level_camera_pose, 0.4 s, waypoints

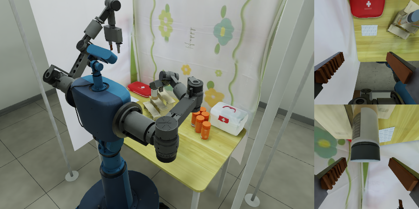R -13 742 1321, -40 57 71, -87 0 -49, 68. L -285 523 1418, 0 100 1, 75 1 -66, 68. Camera 940, 0 56 83, 100 0 0
R497685580460557571413500451068 L429631605500600501575501434068

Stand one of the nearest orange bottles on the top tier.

R512678564469573561408492462068
